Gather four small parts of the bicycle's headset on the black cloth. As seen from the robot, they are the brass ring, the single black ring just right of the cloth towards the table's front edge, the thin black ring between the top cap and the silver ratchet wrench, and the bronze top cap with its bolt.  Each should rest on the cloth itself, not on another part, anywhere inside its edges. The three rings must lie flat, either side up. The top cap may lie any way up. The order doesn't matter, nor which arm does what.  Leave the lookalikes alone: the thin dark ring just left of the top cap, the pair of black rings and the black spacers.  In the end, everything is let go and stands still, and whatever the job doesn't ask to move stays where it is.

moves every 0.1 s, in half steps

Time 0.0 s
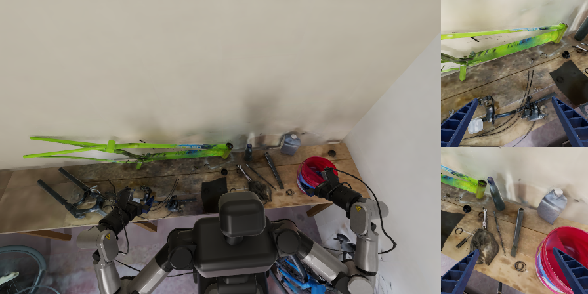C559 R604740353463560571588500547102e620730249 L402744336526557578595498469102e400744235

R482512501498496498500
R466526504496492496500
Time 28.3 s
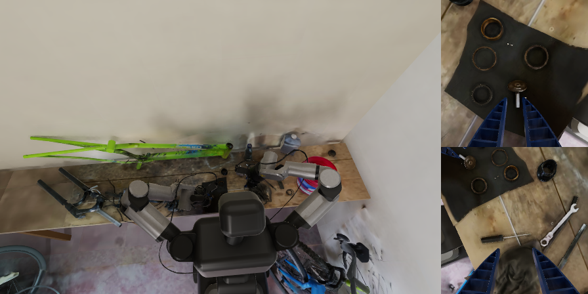C559 R532794368471595509528500596045e608705334 L477817353535590526559500419021e405711324

L485392483500500498520
L487406489502500498521
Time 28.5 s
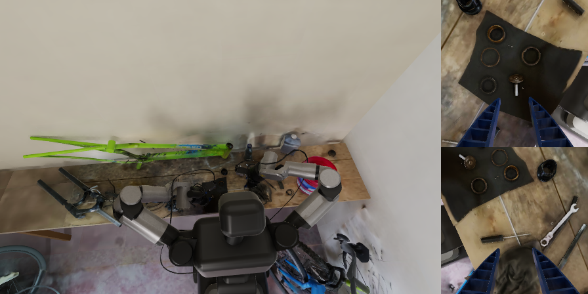C559 R532794368471595509528500596045e608705334 L475804351536590525559499419042e402702314

L490432491502500498512
L496466492502500500506
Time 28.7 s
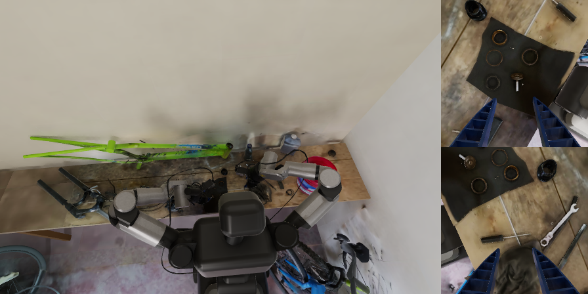C559 R532794368471595509528500596045e608705334 L474799351536590526559500419050e401699309

L500490494e502488492
L502500492
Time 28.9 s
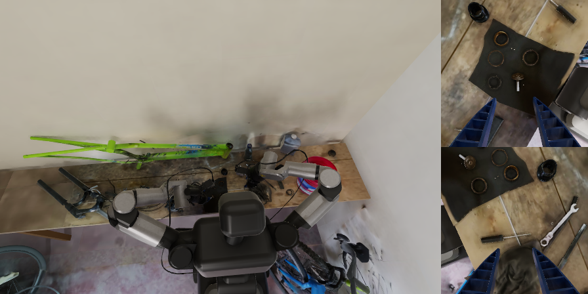C559 R532794368471595509528500596045e608705334 L474798351536590527559500420050e401698309

L502502494
L502502492
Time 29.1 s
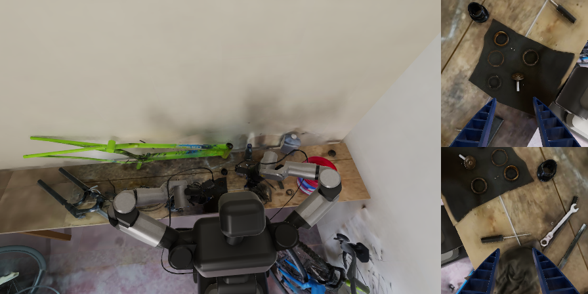C559 R532794368471595509528500596045e608705334 L474798351535590527559501419050e401698309

L502502494
L502502492
L502502492
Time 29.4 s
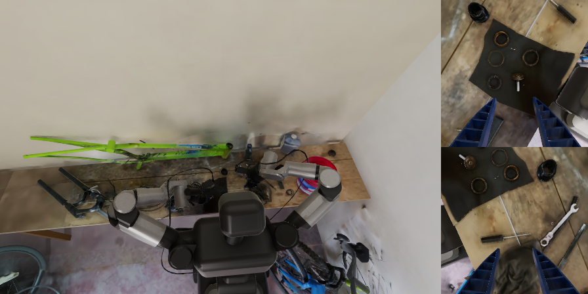C559 R532794368471595509528500596045e608705334 L474798351535590527559501419050e401698309

L502502492
L502502492
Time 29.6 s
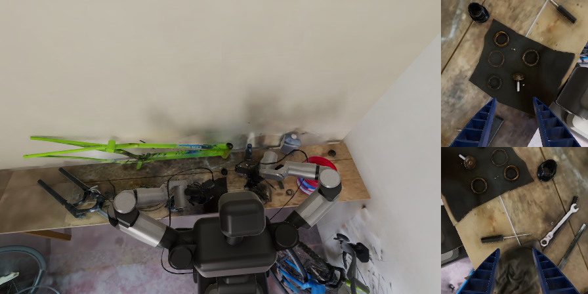C559 R532794368471595509528500596045e608705334 L474798351535590527559501419050e401698309

L502502492
L500500494
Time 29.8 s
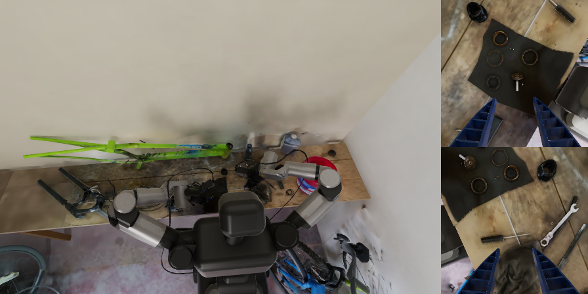C559 R532794368471595509528500596045e608705334 L474798351536590526559500419050e401698309

hold
hold
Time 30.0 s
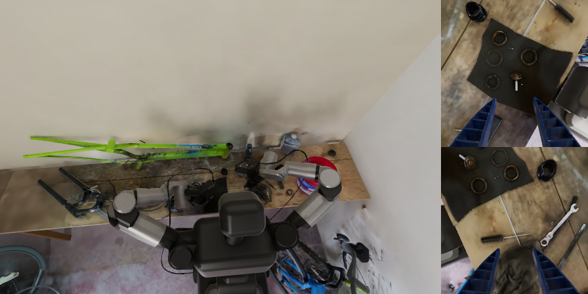C559 R532794368471595509528500596045e608705334 L474798350536590526559500419050e401698309

hold
hold
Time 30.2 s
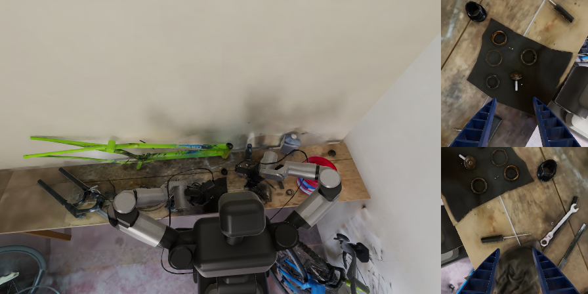C559 R532794368471595509528500596045e608705334 L474798350536590526559500419050e401698309

hold
hold
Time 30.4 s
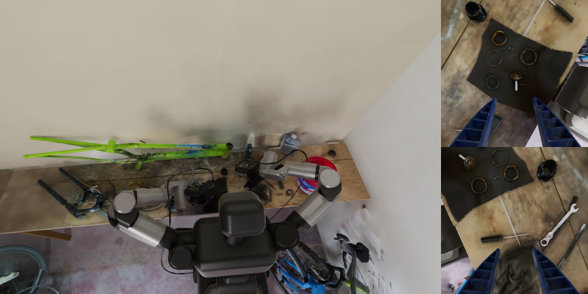C559 R532794368471595509528500596045e608705334 L474798350536590526559500419050e401698309

hold
hold
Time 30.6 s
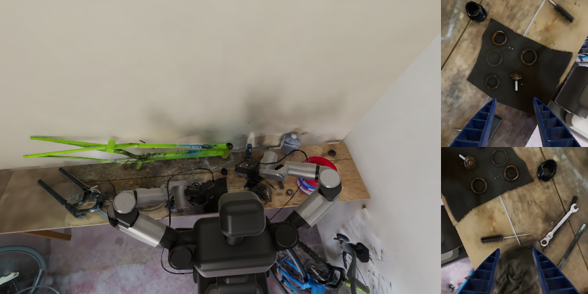C559 R532794368471595509528500596045e608705334 L474798350536590526559500419050e401698309

hold
hold
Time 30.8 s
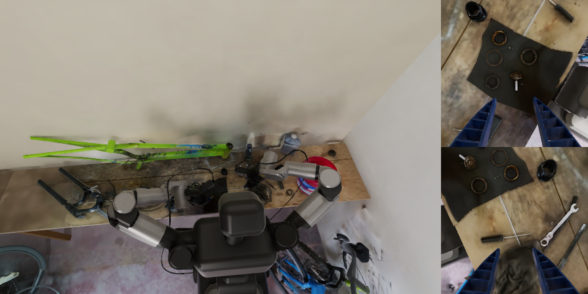C559 R532794368471595509528500596045e608705334 L474798350536590526559500419050e401698309

hold
hold
